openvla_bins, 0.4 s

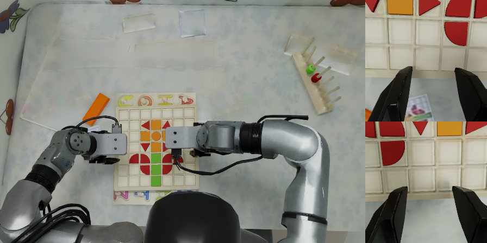R 28 53 841, -24 16 96, 3 -99 17, 45. L -171 75 860, 44 18 88, 0 98 -21, 45. Camera 876, -10 -18 -98

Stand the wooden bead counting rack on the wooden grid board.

192 96 94 138 127 179 126 110 124 113 115 107 51 179
